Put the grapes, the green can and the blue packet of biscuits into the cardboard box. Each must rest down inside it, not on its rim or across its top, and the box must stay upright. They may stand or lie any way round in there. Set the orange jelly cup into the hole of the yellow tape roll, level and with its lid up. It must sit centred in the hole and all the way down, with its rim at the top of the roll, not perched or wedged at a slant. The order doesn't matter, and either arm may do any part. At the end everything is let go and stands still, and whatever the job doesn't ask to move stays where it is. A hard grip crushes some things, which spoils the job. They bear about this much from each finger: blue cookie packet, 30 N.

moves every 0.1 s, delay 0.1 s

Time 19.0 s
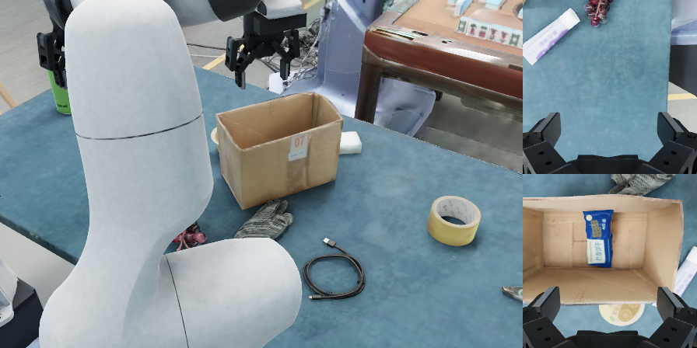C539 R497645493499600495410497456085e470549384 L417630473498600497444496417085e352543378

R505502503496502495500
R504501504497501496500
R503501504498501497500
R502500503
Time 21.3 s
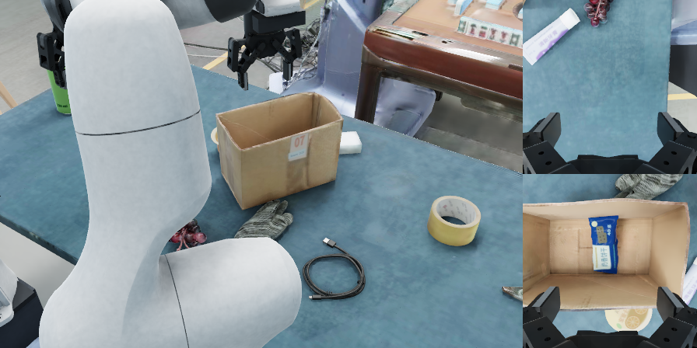C539 R498646494504600491409500458085e469551386 L417630473498600497444496417085e352543378

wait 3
R497504506501500499500e499503503
R490512520501501497500e499511514
R479526538502503496500e499523528
R469542558504507495500e502538544
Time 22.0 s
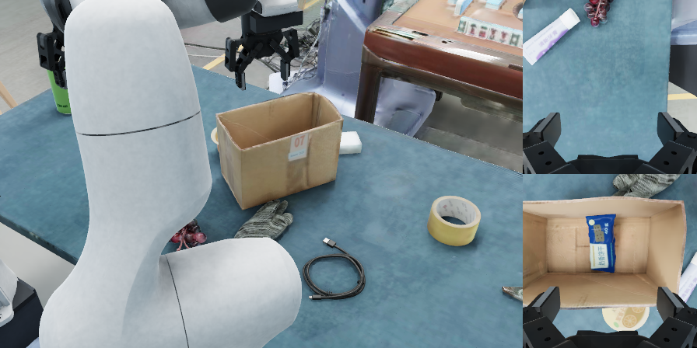C539 R496646494503600491409499458085e470552387 L417630473498600497444496417085e352543378

R462558574505510496500e506554558
R460568580506513498500e511565564
R464569577506515502500e517570562
R472560568506515505500e520567553
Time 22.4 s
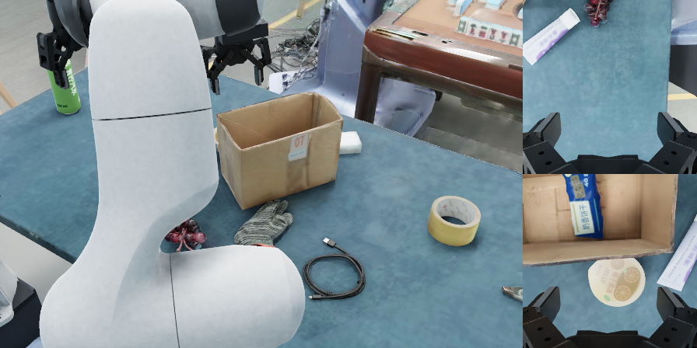C539 R482659509505600495406503465085e470560397 L417630473498600497444496417085e352543378

R485543554505513505500e518555540
R497525539504509504500e514539527
R504511528503506502500
R505504520503504501500
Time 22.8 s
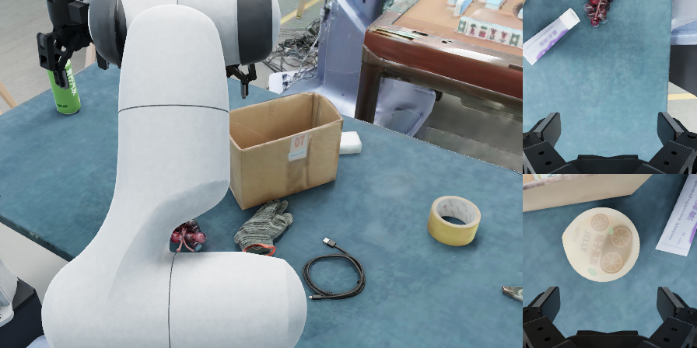C539 R475672520500600498404499474085e474572407 L417630473498600497444496417085e352543378

R504502515502503500500
R503504512501503500500
R503506511
R504507509
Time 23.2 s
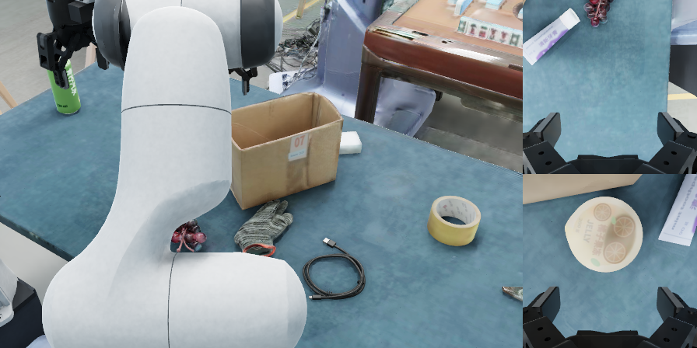C539 R475671523500600499403500475085e475574408 L417630473498600497444496417085e352543378

R504506506
R503504503
hold
R499498499
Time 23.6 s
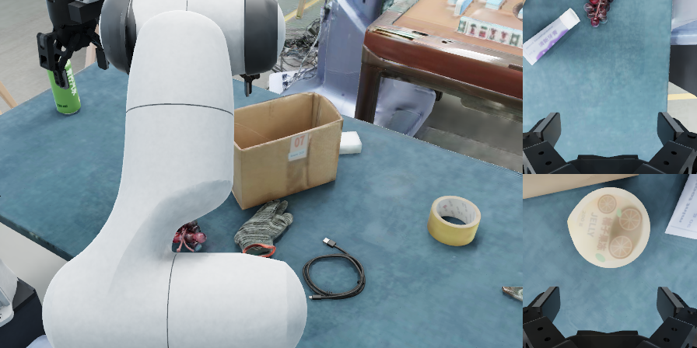C539 R477673525500600500403500477085e476577409 L417630473498600497444496417085e352543378

R498496498
R498497497
R499498497
R500499497
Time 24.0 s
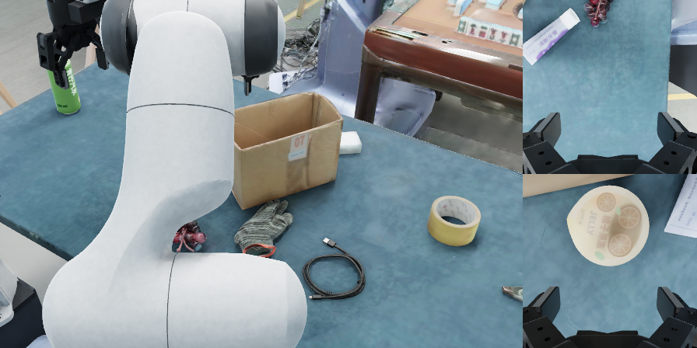C539 R476673525499600500403499477085e476577410 L417630473498600497444496417085e352543378

R500499497
R500499497
R500499497
R500499498
R500499497
R500499497
R500499497
R500499498
R501499498
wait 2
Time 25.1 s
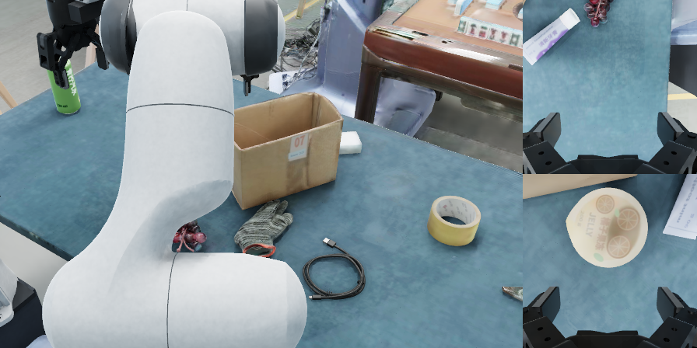C539 R476673525499600499403499477085e475577409 L417630473498600497444496417085e352543378

hold
hold
hold
hold
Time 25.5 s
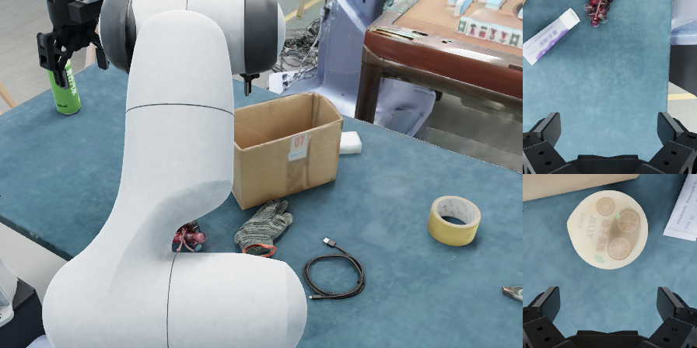C539 R476673524500600499403499477085e475576409 L417630473498600497444496417085e352543378

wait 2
R498513501501498500500
R497525501501495500500
R497538502501493500500
R496545503501491500500
R497539506501492501500
R498536508502494501500
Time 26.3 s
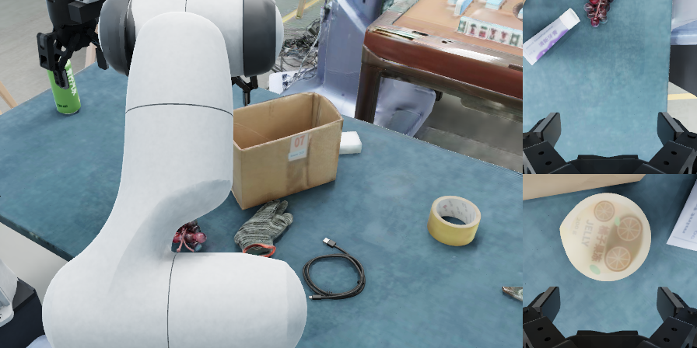C539 R476680522501600498404500473085e475578410 L417630473498600497444496417085e352543378

R498531509502496501500
R498524510503497501500
R499521507502497501500
R499519505502497501500
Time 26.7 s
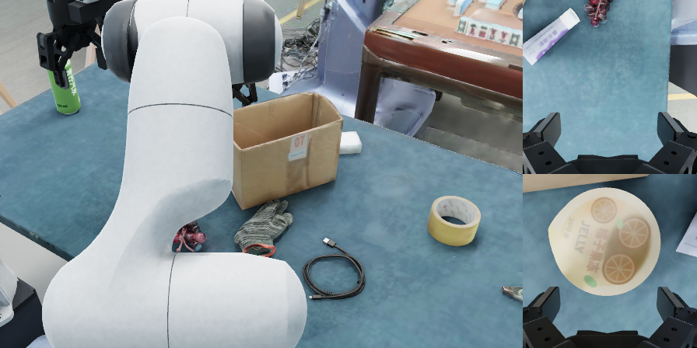C539 R476688522501600498404500471085e475581412 L417630473498600497444496417085e352543378

R500515504502498501500
R500512502502498501500
R501508500502498501500
R502506500502498501500
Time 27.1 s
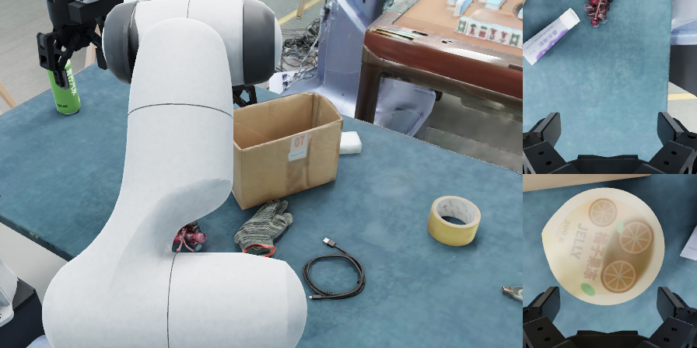C539 R476691521501600498405500470085e475582412 L417630473498600497444496417085e352543378

R503504498502498501500
R504502496502498501500
R504500495502498501500
R504499496502498502500
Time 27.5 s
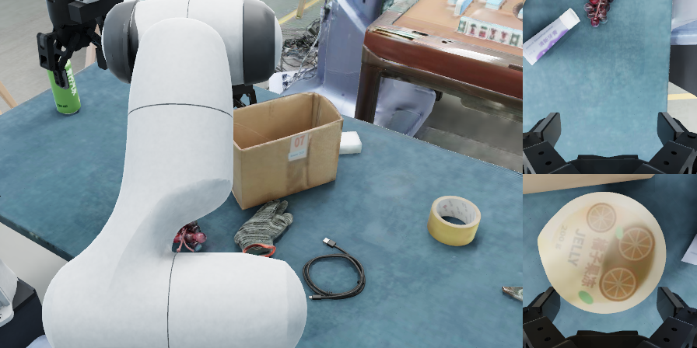C539 R476693520501600498405500470085e475581412 L417630473498600497444496417085e352543378

R503499498502498502500
R502499499
hold
hold
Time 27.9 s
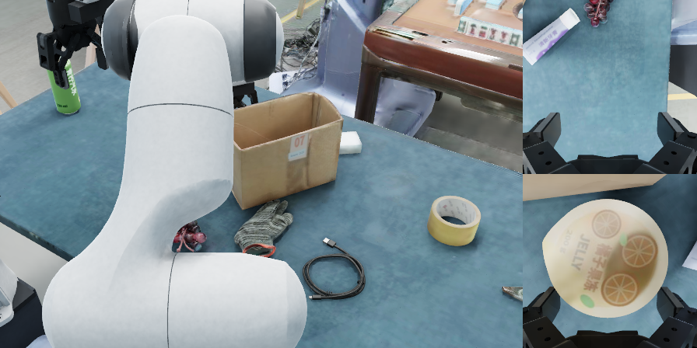C539 R477692519501600498405501470085e475580411 L417630473498600497444496417085e352543378

hold
hold
hold
hold
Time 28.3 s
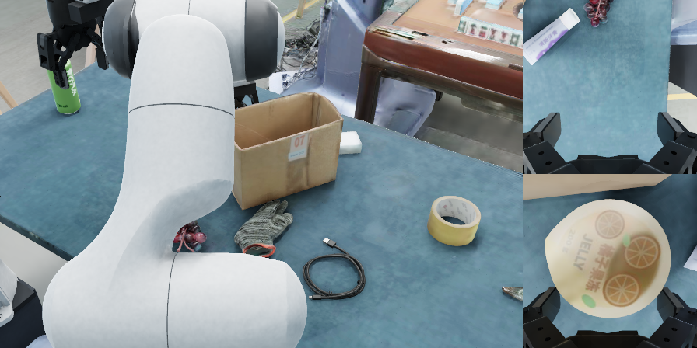C539 R477692519501600499405500469085e476579411 L417630473498600497444496417085e352543378

hold
hold
hold
hold
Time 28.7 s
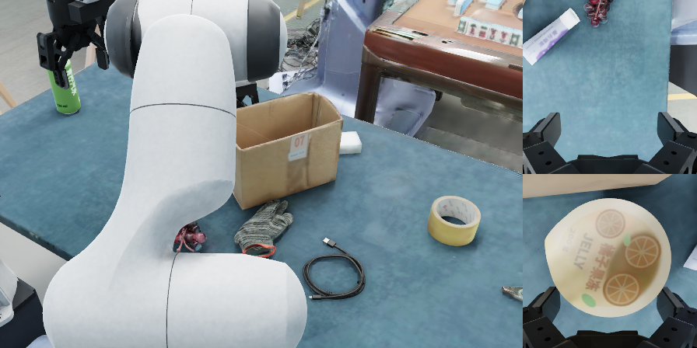C539 R477692519500600500405500468085e476579411 L417630473498600497444496417085e352543378

R499501501500500500475
R499501501500500500475
R500501500500500500478
R500502500500501500481
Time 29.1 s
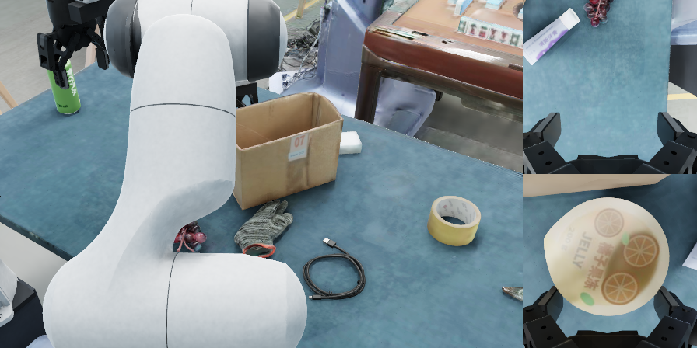C539 R477692519500600500405500468079e476579411 L417630473498600497444496417085e352543378

R500502500500501500481
R500502500500501500481
R499488502
R498475503
R496453507
R495434510
R494419510
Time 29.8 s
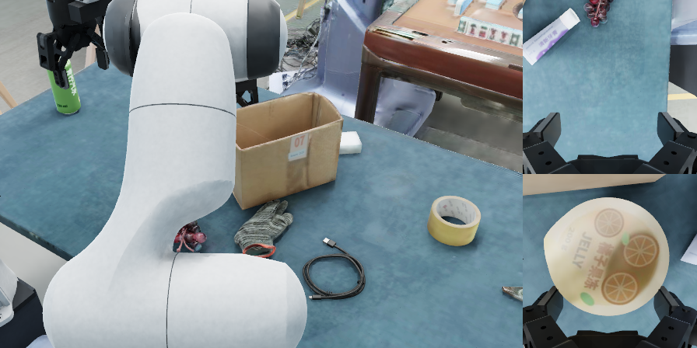C539 R477688521500600501405500468079e476577410 L417630473498600497444496417085e352543378

R493413509
R494413506
R495416502
R504423494
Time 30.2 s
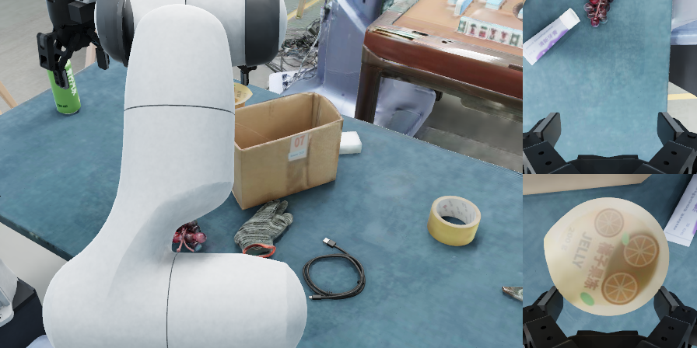C539 R476664524500600502405500468079e476571406 L417630473498600497444496417085e352543378

R513429487497501500490
R525450477497502500490
R534468471497502500490
R540483465
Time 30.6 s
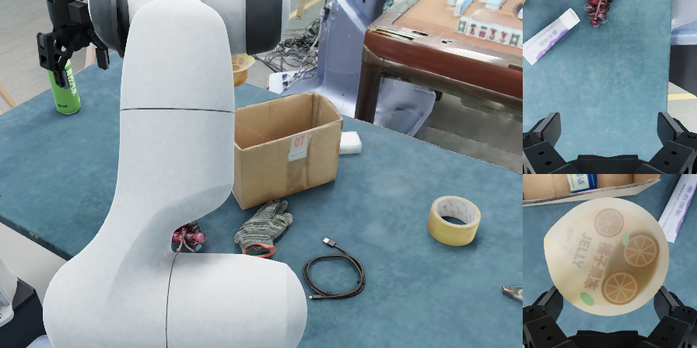C539 R479645522500600502405501469079e477565401 L417630473498600497444496417085e352543378

R541493460497501500490
R540495459
R538495460
R525493470
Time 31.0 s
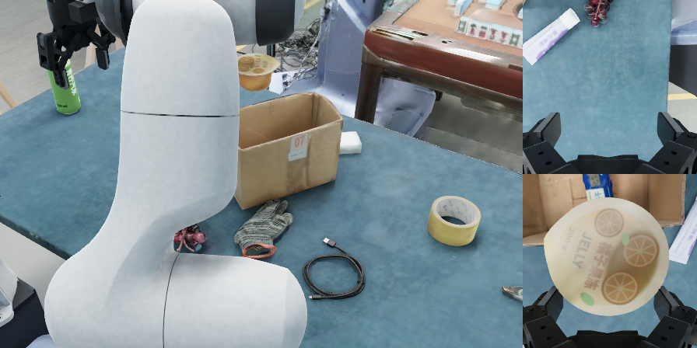C539 R492644513500600499405500470079e480559396 L417630473498600497444496417085e352543378

R525492471501501501490
R527492471
R532493468
R526493474
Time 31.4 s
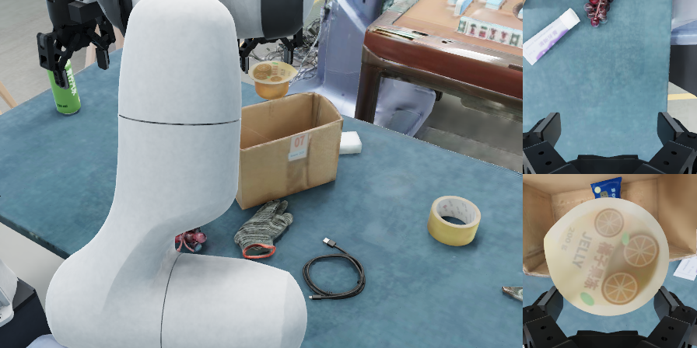C539 R500644505500600499405500470079e482554390 L417630473498600497444496417085e352543378

R528493473501501500490
R528492472
R532492469
R525492475
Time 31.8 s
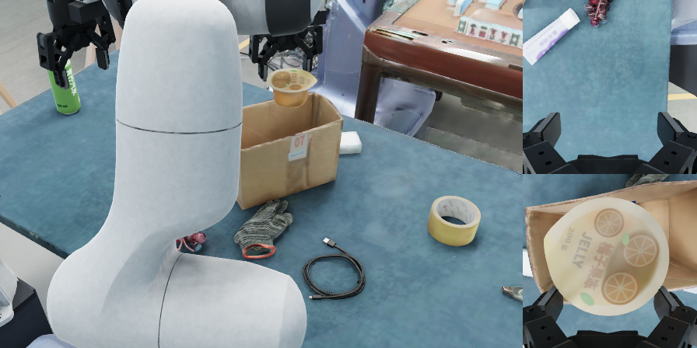C539 R509644498500600499404500471079e484550385 L417630473498600497444496417085e352543378

R527493474501501500490
R528493473
R532494471
R525494477
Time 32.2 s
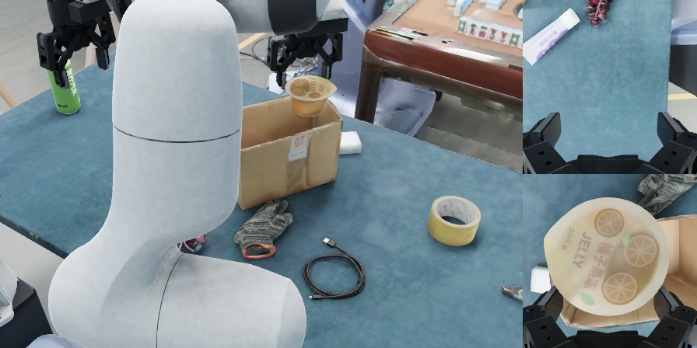C539 R518644490500600499404500472079e486547380 L417630473498600497444496417085e352543378

R527497476501501501490
R528500475
R532503473502501500490
R524501479
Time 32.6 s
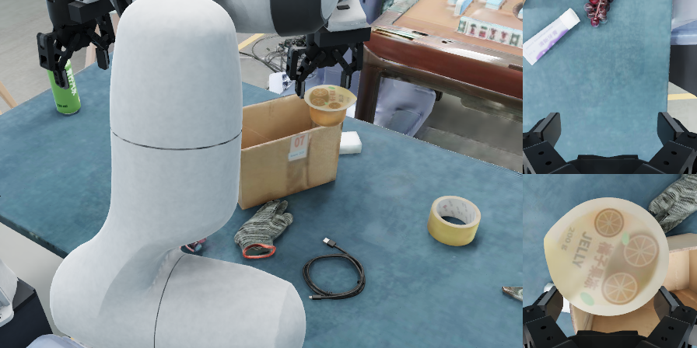C539 R527645483500600498404499473079e487546377 L417630473498600497444496417085e352543378

R525505478
R525508478501501500490
R528512475
R522508481
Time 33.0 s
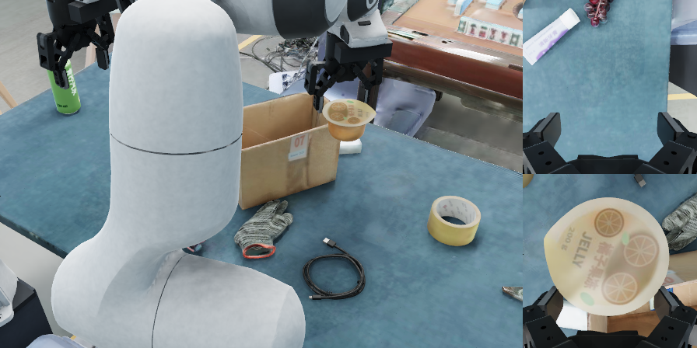C539 R535649476500600499404500474079e489545375 L417630473498600497444496417085e352543378

R524510481
R525512481
R528516479502501501490
R522511484
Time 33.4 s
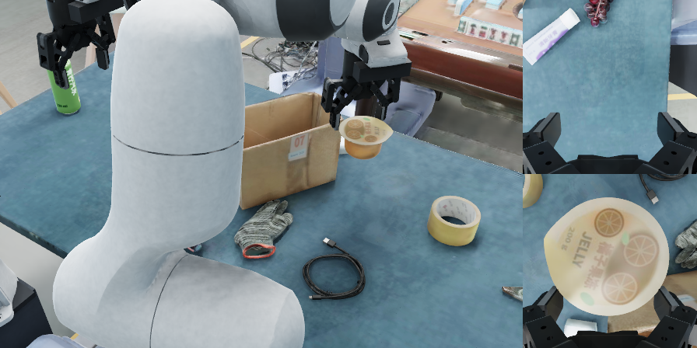C539 R542655470500600498403500474079e490545374 L417630473498600497444496417085e352543378

R524513483
R526515483
R530519482
R524515487
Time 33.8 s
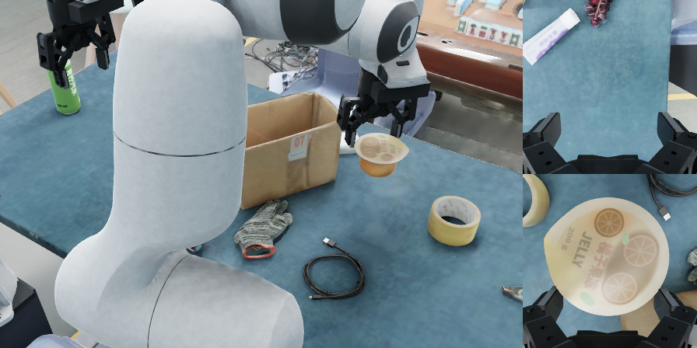C539 R549660463499600499403499475079e492545373 L417630473498600497444496417085e352543378

R526517487501501499490
R525517489
R524517489
R523516490
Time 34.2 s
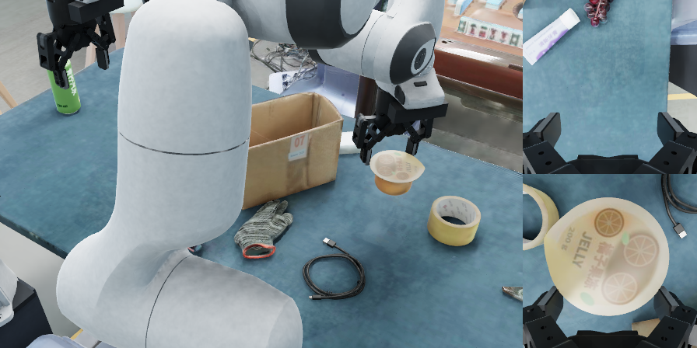C539 R556665458500600499403500476079e495545373 L417630473498600497444496417085e352543378

R519511494
R517508496
R515506498
R513505499
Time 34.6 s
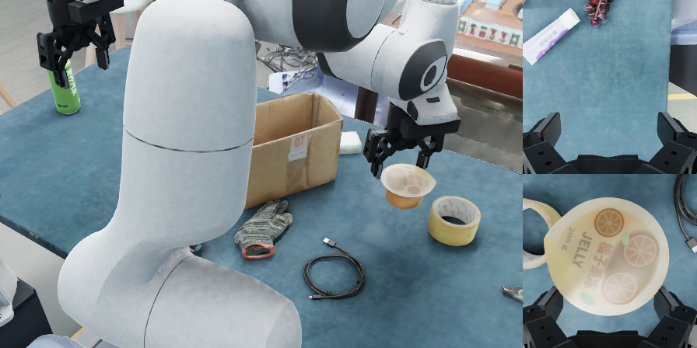C539 R560670454500600499403500476079e497546374 L417630473498600497444496417085e352543378

R513505499500500500490
R512505500
R512505500
R513505501
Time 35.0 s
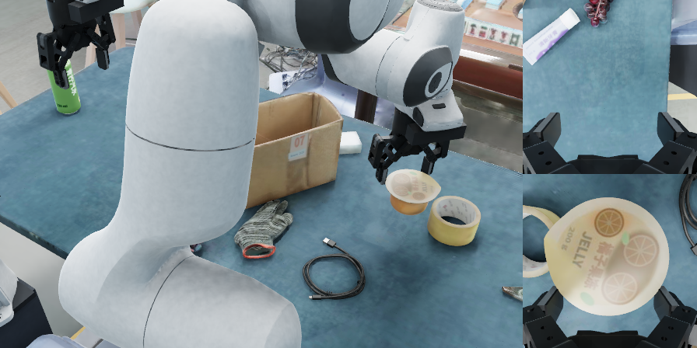C539 R562671452499600499403499477079e497547374 L417630473498600497444496417085e352543378

R512504501
R511502503
R509501504
R507499505
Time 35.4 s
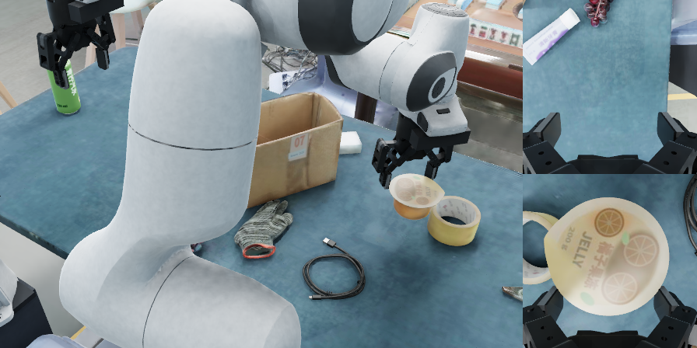C539 R564673451499600499403499477079e498547375 L417630473498600497444496417085e352543378

R507499506
R507499506
R507499506
R506499505
R505499505
R504499504
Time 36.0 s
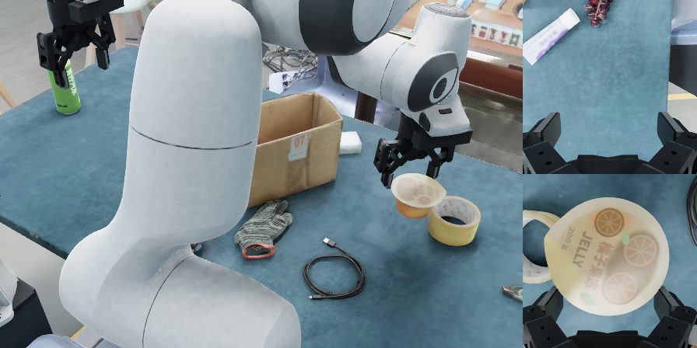C539 R565673451500600499403500476079e499548375 L417630473498600497444496417085e352543378

R502500503
hold
hold
R498500499
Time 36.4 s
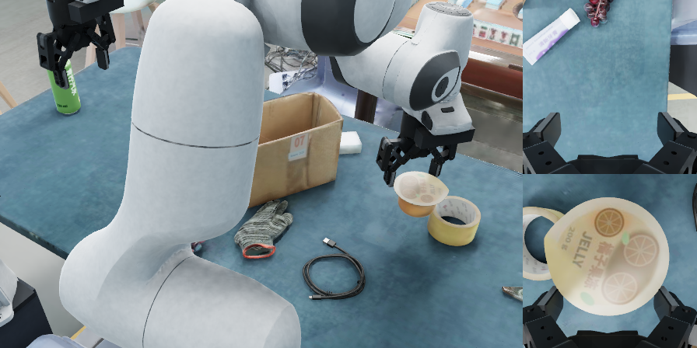C539 R566673452500600500403500476079e499548376 L417630473498600497444496417085e352543378

R498499499
R498499499
R498499499
R498499499
R498499499
R498499498
R499499498
R499499498
R499499498
R499499499
R499498499
hold
R512500503
R526501506
R539503510
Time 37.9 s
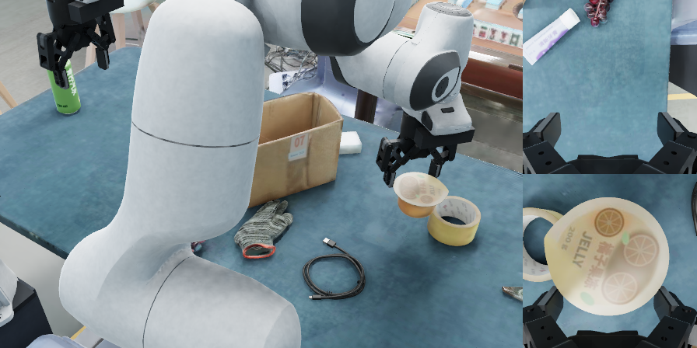C539 R566672452500600499403500476079e499549377 L417630473498600497444496417085e352543378

R547507512
R547511513
R537512511
R530514511
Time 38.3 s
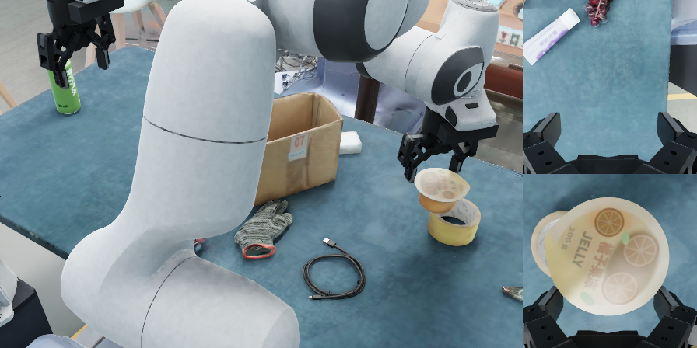C539 R577672454500600500403500477079e503552379 L417630473498600497444496417085e352543378

R524514511
R521513510
R519511508
R517512506
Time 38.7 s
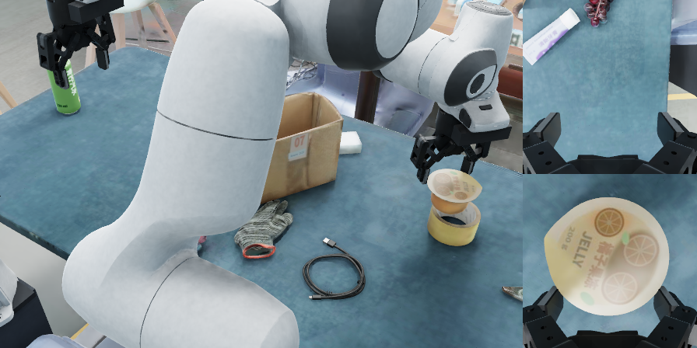C539 R583674456500600499403500477079e507556383 L417630473498600497444496417085e352543378

R515512505
R513513505
R512513505
R512514505
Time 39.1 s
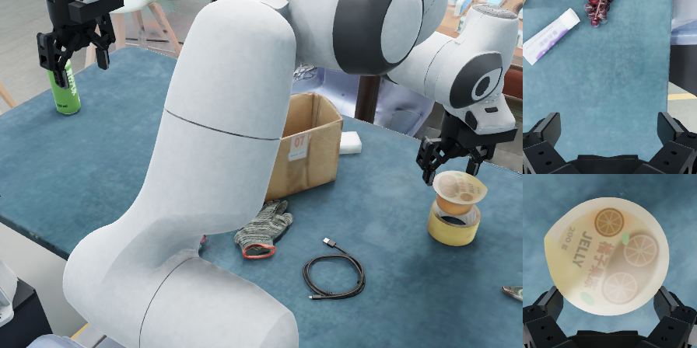C539 R586676456500600499403500477079e508558384 L417630473498600497444496417085e352543378

R510512504
R508509504
R507507503
R506506503
